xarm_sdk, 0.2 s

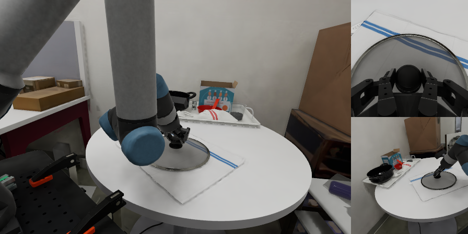R 543 10 59, 61 15 -78, 25 -97 1, 43. Camera 49 -368 358, 75 58 -32, 63 -78 5
arm.set_servo_cartesian([543.0, 9.7, 59.1, 179.6, -39.0, 14.7])
arm.set_gripper_position(429)

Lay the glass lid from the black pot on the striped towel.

arm.set_servo_cartesian([541.9, 10.1, 55.3, 179.9, -38.5, 14.6])
arm.set_gripper_position(27)
